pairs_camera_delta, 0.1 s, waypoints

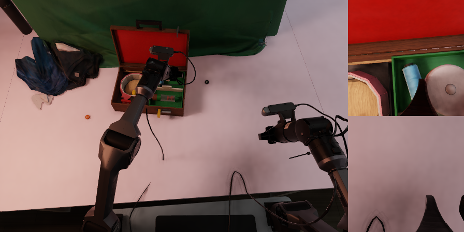R 332 61 776, -2 13 99, 99 -15 4, 32. L -30 -174 937, 12 -12 99, 98 16 -10, 50. Camera 903, -2 -42 -91

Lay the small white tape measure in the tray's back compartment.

R: position x=-1 y=+0 z=+0 rotation rx=+0.0 ry=+0.0 rz=+0.0 | L: position x=+24 y=+8 z=+23 rotation rx=-0.1 ry=-0.3 rz=-0.2 grip=-7
